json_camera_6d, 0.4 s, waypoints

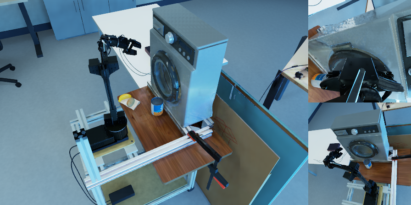R -84 -258 1134, 89 18 42, 45 -48 -75, 42. Camera 934, -1 -72 -70
{"arm": {"position": [-0.084, -0.258, 1.134], "rotation": [-0.064, -0.859, 0.508, 0.451, -0.479, -0.753], "gripper": 0.042}}

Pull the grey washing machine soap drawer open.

{"arm": {"position": [-0.055, -0.313, 1.079], "rotation": [-0.386, -0.692, 0.610, 0.171, -0.703, -0.690], "gripper": 0.043}}
